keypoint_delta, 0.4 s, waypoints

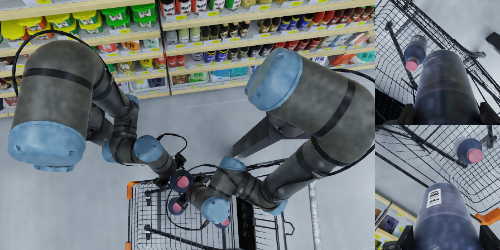R 11 1076 5, -25 95 20, -65 -1 -76, 79. L -38 1070 46, 24 95 -21, 65 1 76, 80. Camera 474, 1 97 23, 100 -1 0

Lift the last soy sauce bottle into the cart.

R502500479490500499502500500 L500498468497500501509500503
